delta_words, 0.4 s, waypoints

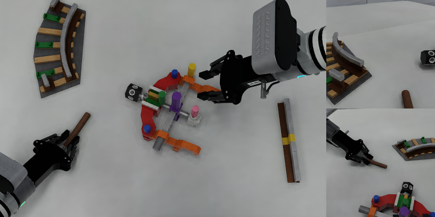R 77 597 271, -66 74 9, 10 -2 99, 33. L -201 773 223, 44 50 75, 86 0 -50, 19. Camera 790, 0 93 35, 100 0 0

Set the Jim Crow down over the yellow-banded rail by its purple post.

R right 6 down 11 near 5 tipnear 3 cw 12 tipright 8 open 1 L left 3 up 2 near 5 tipaway 0 close 2
